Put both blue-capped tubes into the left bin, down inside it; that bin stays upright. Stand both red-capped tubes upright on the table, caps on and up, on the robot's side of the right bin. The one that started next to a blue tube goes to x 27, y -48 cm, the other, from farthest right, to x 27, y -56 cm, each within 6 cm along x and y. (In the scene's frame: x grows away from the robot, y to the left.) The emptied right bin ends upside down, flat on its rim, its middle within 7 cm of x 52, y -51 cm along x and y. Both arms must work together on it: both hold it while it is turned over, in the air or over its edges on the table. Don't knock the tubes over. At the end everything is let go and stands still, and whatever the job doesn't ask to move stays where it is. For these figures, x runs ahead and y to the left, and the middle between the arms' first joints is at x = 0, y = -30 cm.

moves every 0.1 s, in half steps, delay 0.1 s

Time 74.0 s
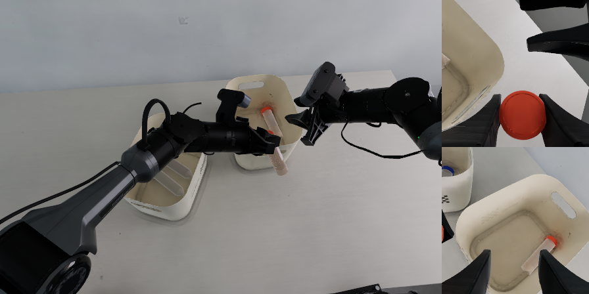C559 R537622351448571547547478585038 L525631331581552527554450432034

R510540569493482451490 L516546433534528530490
R510542569495482452486 L516546433534528530490
R510540571497484452490 L516546433534528528490
R510540569497486450486 L516544433534528526490
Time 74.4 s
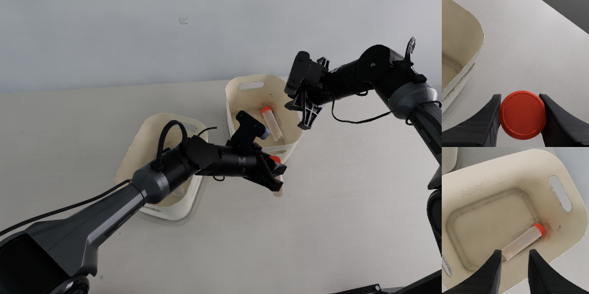C559 R538629363463584539530471591020 L529639319576560524549471417034

R510540569497488450490 L516542431534530526490
R508542565499490448491 L516540431531530524490
R508542563501494448495 L514540431529528522490
R507552549501500448494 L509548450521520515490
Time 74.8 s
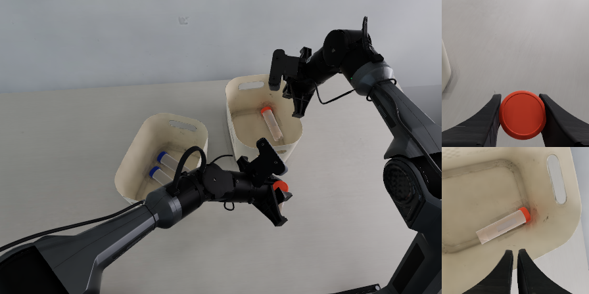C559 R538635374485592536514466593003 L532647308572566521536490407034

R508560537503504448500 L502558470515514509490
R509566525503508450500 L497560488510506505490
R509562521503508456500 L496562498
R509552517504508464500 L496556498
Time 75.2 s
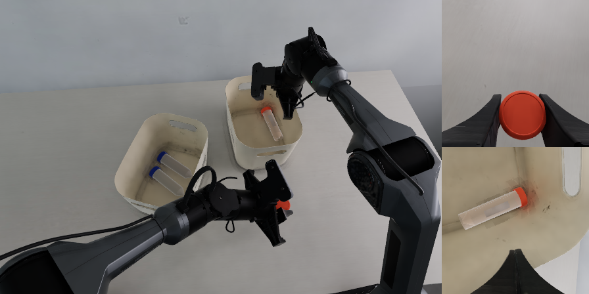C559 R538646378510593536505463593000 L532655304571567522531498405034

R509542513504506472500 L498536496
R509532513503506480500 L498520496
R507526510503504484500 L498512496
R506522508503504486500 L496510496
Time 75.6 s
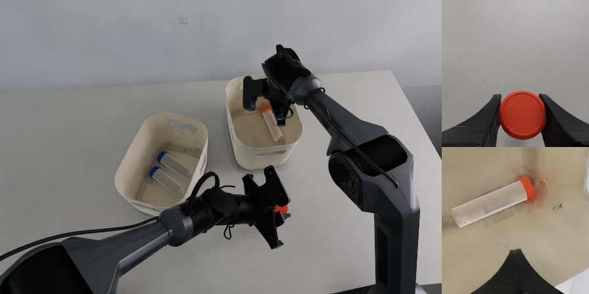C559 R539652379523590537503462592000 L533658304571566522531499405034

R504518508503502488500 L496510496
R504516508503502490500 L496510494
R504516508503502490500 L496508496
R504514506503502490500 L498506496
